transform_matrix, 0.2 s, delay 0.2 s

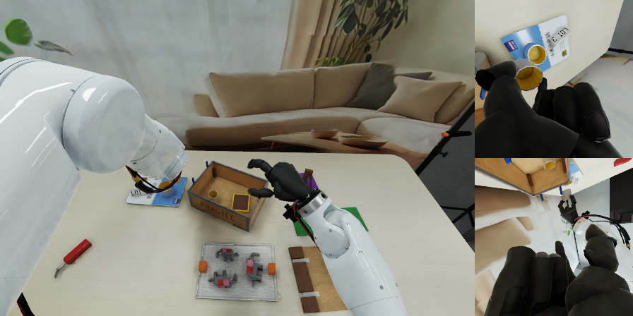R 470 -49 244, 8 97 -25, -90 -4 -43, 53, tips -20 -119 200, -16 -184 196, -20 -127 109, -5 -129 101, 11 -125 93. L 587 233 137, -8 13 -99, 90 43 -2, 41, tips -31 107 193, -30 159 187, -33 122 110, -15 126 104, -3 128 97. Camera 82 -11 704, 72 1 -70, 0 -100 -1
right matrix: 0.421 -0.904 0.077 0.470 -0.259 -0.038 0.965 -0.049 -0.870 -0.426 -0.250 0.244; gripper: 0.053; thumb: -0.020 -0.119 0.200; index: -0.016 -0.184 0.196; middle: -0.020 -0.127 0.109; ring: -0.005 -0.129 0.101; little: 0.011 -0.125 0.093
left matrix: -0.426 0.901 -0.082 0.587 0.892 0.434 0.128 0.233 0.151 -0.019 -0.988 0.137; gripper: 0.041; thumb: -0.031 0.107 0.193; index: -0.030 0.159 0.187; middle: -0.033 0.122 0.110; ring: -0.015 0.126 0.104; little: -0.003 0.128 0.097

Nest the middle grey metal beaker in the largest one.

right matrix: 0.420 -0.904 0.078 0.470 -0.258 -0.037 0.965 -0.049 -0.870 -0.426 -0.249 0.244; gripper: 0.057; thumb: -0.019 -0.120 0.200; index: -0.016 -0.183 0.196; little: 0.011 -0.125 0.092
left matrix: -0.425 0.900 -0.091 0.592 0.883 0.435 0.176 0.241 0.198 -0.005 -0.980 0.127; gripper: 0.026; thumb: -0.032 0.108 0.193; index: -0.030 0.159 0.188
